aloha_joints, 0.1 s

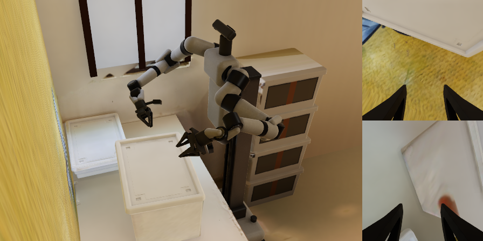R joints -21 53 -34 -100 -17 -57 -57, 358 -73 252, -18 74 -65, 40 66 63, 44. L joints 42 69 85 -120 -67 -71 4, 361 406 444, 75 -31 -58, 8 92 -38, 44. Camera 756 1497 1381, -28 -78 -56, -94 34 0
[0.730, 1.203, 1.481, -2.096, -1.173, -1.232, 0.069, 0.49, -0.368, 0.917, -0.598, -1.750, -0.302, -0.993, -0.988, 0.49]

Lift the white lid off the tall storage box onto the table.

[0.711, 1.163, 1.455, -2.070, -1.189, -1.242, 0.100, 0.50, -0.355, 0.885, -0.593, -1.716, -0.280, -1.008, -0.973, 0.50]
